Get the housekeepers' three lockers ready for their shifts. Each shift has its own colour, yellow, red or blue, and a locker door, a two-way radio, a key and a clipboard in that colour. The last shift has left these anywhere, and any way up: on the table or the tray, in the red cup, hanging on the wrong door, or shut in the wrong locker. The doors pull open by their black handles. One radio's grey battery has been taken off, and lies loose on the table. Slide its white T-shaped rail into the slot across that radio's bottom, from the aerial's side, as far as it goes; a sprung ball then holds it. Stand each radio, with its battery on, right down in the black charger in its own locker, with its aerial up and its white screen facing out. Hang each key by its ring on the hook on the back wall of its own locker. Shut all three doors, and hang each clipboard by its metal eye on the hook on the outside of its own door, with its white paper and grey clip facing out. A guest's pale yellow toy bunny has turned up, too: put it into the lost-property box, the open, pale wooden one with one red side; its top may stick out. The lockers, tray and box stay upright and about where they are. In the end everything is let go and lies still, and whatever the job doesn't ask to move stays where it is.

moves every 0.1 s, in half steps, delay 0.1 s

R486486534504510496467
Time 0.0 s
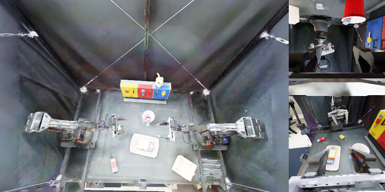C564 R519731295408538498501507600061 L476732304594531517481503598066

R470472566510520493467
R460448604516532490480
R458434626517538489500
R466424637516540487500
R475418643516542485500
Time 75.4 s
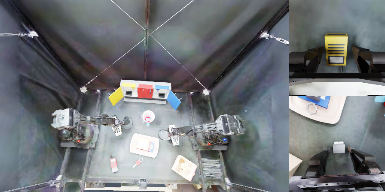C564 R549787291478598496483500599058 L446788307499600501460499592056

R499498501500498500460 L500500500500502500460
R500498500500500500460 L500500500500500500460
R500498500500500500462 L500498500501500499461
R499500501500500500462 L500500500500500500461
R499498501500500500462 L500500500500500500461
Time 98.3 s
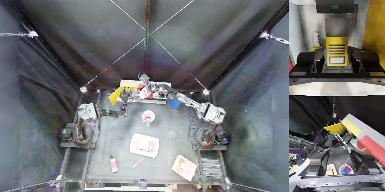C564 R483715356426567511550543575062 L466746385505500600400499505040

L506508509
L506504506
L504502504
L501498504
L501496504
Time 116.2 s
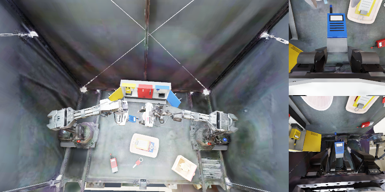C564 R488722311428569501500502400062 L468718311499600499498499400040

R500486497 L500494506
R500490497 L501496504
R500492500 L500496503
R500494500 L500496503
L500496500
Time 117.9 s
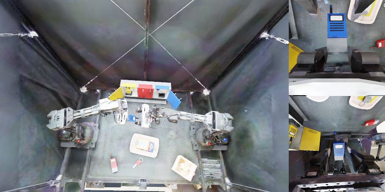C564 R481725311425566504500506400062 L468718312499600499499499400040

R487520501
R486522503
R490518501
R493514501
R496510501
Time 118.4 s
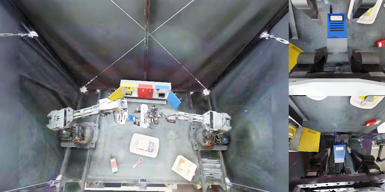C564 R479727311425566504500506400062 L468718312499600499499499400040

R497508500
R497510500
R497510500
R497506500
hold
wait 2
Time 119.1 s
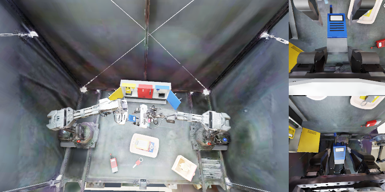C564 R479728311425566504500506400062 L468718312499600499499499400040

R501502501501500501460
R501500501501500501460
R503500500500500500460
R504504499500500497462
R504504499500500497462
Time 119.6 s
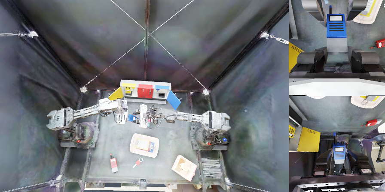C564 R478728312425566504500506400040 L468718312499600499499499400040

R503502500500498500462
hold
hold
hold
hold
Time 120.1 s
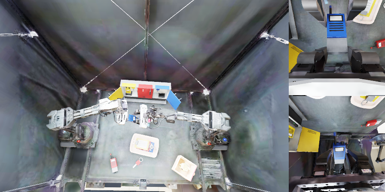C564 R478728311425566504500506400040 L468718311500600499499499400040

hold
hold
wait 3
L500500500500500500516
L500500500500500500516
L500500500500500500513
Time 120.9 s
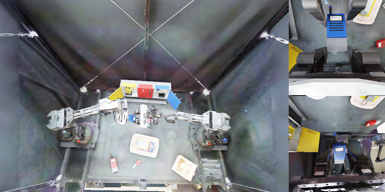C564 R479729311426567503501506400040 L468718311500600499499499400053

R497494500
R496492501
R496496501
R497494500
R497494503 L501486501
R497496500 L500468500
R497496500 L500444503500502500500
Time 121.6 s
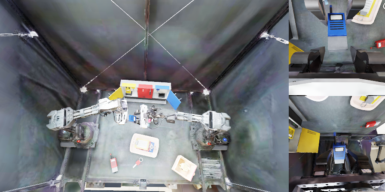C564 R479729311425567503501506400040 L468713311501600499498499400054

R499496499 L500428506500506500500
R520508511514496489490 L498448527504532496500
R541514522528490478490 L495474549507554490500
R565520534541484465490 L494494565510564487500
R580522544550482457490 L490496566510568487500
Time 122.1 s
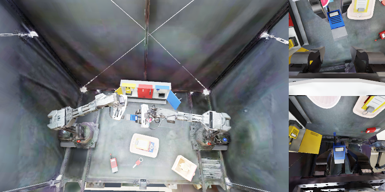C564 R487732316436576511509522403040 L467704320508600502463505407054

R589524550554480452490 L484504564510570490460
R593528552556480448490 L483508559510568490460
R593526554556480448490 L480510556511568492460
R592526556556482445490 L480510554510568493479
R589522559556484445490 L478512552510566493500
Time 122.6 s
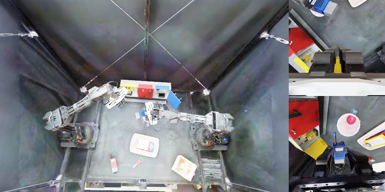C564 R506737329463585537536550421040 L464703333518598504419517444000

R586518559556484445490 L477514551510566493500
R582514557554482444490 L477514548510566493500
R579508557556484442490 L477516545510566493500
R573508557556486442490 L476518544511566492500
R567510554554486441490 L474516545511566492500
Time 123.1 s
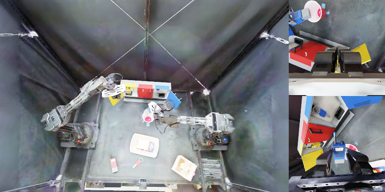C564 R522738342490573567565556449040 L460705343526597501403526498000

R562512554554486438490 L476518544511566492500
R559510554554486438490 L474518542513566490500
R552510553553488437490 L476524541513566490500
R546510550553488437490 L474526539511566492500
R541512547556486437490 L476528538511566492500
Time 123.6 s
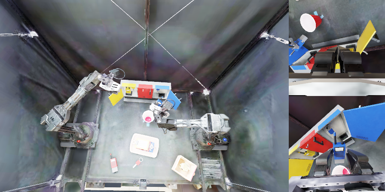C564 R532738352507547588588539472040 L455706351532595498417529548000

R539514546556486437490 L474530539513566490500
R534520540551486438490 L474532537513566490500
R532526538549486441490 L473532535513566490500
R528522548537490455490 L474532534511568489500
R526516555526494469490 L473534532511568489500
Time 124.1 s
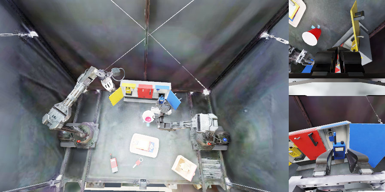C564 R536741361507511599600506492040 L449710358537593492459524588000

R521508538514498480490 L473536530513570487500
R515504518509500489490 L472536528513570487500
R510502504506500494490 L472536525513570487500
R511502503503500494490 L470538524513572487500
R511502503 L470536521513572485500
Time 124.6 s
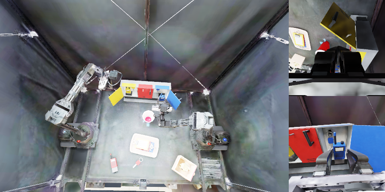C564 R537742365506506600600500494040 L441717364537591482524510597000

R511502503 L469536520511572483500
R508500503 L472532517509562486500
R506498503 L477530514507554487500
R504500501 L489518508503532492500
L496510504499512496500
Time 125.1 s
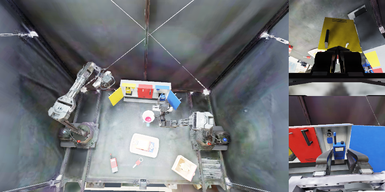C564 R538742365506505600600499494040 L436722366535590473561499579000

L500506503
L501504501
L503504503
L501504504
L500502503
hold
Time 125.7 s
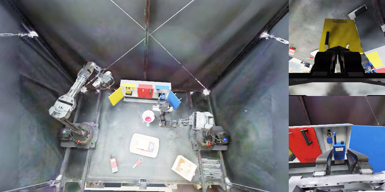C564 R539742365506505600600499494040 L436722367536589472562499578000

hold
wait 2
R501500516
R503500531
R505500542
R503500545
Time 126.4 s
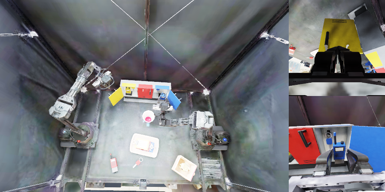C564 R540742370507504600600498493040 L436722367536589472562499578000

R497500542
R495498538
R494496531
R493498518
R493500516
